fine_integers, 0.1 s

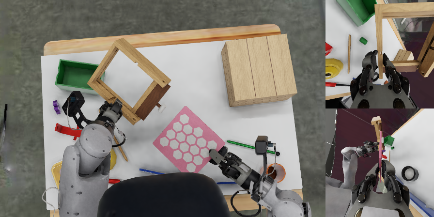R 253 -150 189, 67 74 -8, 28 -35 -89, 5. L 410 107 151, 59 -22 -78, 55 -60 59, 13. Camera 186 -9 1345, 17 -1 -99, -8 -100 0
25337,-14979,18856,-17123,2424,-9019,531,40971,10660,15150,23629,10541,6616,1303

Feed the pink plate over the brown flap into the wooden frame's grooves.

27092,-14828,18653,-17029,1923,-9139,0,40129,9766,14909,23867,10796,6337,0
